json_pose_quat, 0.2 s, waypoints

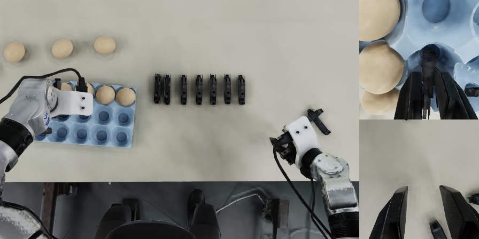R 256 -281 34, 54 33 -78, 50 -87 -3, 33. L 312 225 33, 4 3 -100, -100 1 -4, 13. Camera 152 -2 864, 17 -6 -98, 0 -100 6
{"right": {"position": [0.256, -0.281, 0.034], "rotation": [0.099, -0.911, -0.238, -0.320], "gripper": 0.033}, "left": {"position": [0.312, 0.225, 0.033], "rotation": [0.023, -0.703, 0.711, -0.005], "gripper": 0.013}}

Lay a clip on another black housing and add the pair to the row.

{"right": {"position": [0.238, -0.307, 0.040], "rotation": [0.114, -0.892, -0.330, -0.288]}, "left": {"position": [0.312, 0.225, 0.038], "rotation": [0.021, -0.702, 0.712, -0.001], "gripper": 0.000}}
